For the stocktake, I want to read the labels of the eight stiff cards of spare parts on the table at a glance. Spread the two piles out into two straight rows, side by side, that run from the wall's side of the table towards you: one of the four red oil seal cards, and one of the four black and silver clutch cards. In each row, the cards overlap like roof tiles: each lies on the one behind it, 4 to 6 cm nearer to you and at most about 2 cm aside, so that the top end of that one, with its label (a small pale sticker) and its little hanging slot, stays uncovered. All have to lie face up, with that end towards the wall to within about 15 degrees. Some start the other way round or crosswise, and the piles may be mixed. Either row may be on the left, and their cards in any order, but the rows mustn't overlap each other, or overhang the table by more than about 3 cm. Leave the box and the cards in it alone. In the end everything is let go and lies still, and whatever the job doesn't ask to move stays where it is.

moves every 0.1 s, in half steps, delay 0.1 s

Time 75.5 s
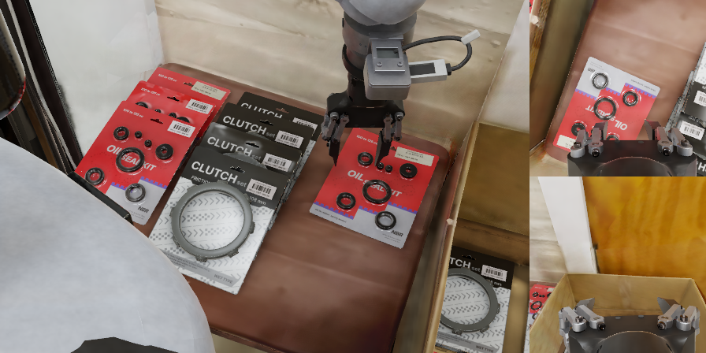C553 R609606307521558579596500474090e530564184 L536671383501600500400501501053e456553391

L525508506500506500500e508542520
L520506506e501546524
L517506500
L517504503499502499500
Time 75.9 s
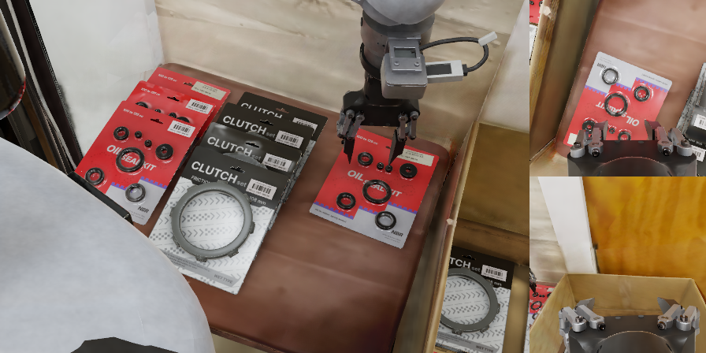C553 R609606307521558579596500474090e530564184 L540673385501600500400501504053e458558393

L514504503
L514506503499504501500e504534513
L511506503e501538516
L508504497
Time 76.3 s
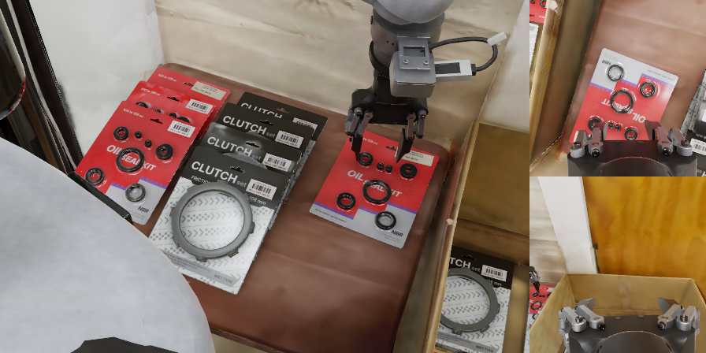C553 R609606307521558579596500474090e530564184 L542673386500600501400500506053e459561394

hold
hold
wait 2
L500514477
L500528455
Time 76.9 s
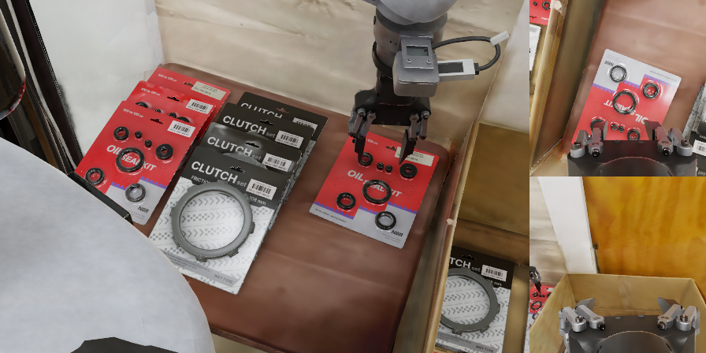C553 R609606307521558579596500474090e530564184 L543674385501600500400501505053e460565395

L499536462
L499536482e507538510
L499530499e500542514
L500526494
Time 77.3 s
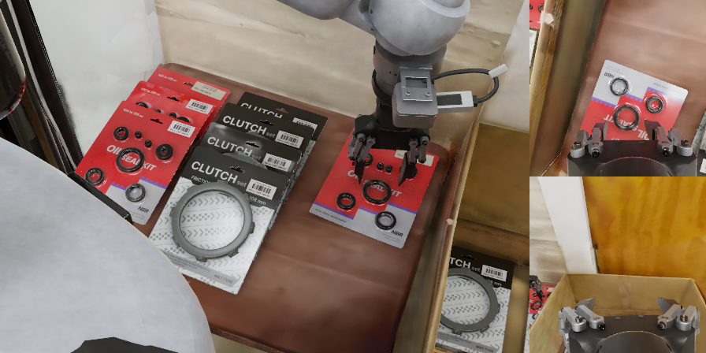C553 R609606307521558579596500474090e530564184 L543680381500600500400500506053e461568395

L500516497
L500512500
L500508500501500501460e500520506
L500504500501500501460e500518506
